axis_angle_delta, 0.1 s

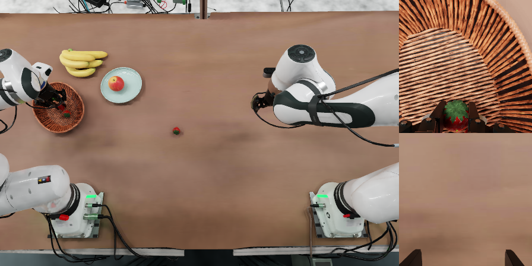R 334 -250 152, 0 0 -100, 1 -100 0, 89. L 426 672 32, 0 0 -100, 40 -91 0, 28. Camera -81 16 1024, 35 1 -94, 0 -100 -1

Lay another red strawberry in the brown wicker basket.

right position: 0.0 0.0 0.0; gripper: 8.9
left position: 0.2 0.1 -0.2; rotation: -0.64 -0.63 0.45 0.1; gripper: 0.1
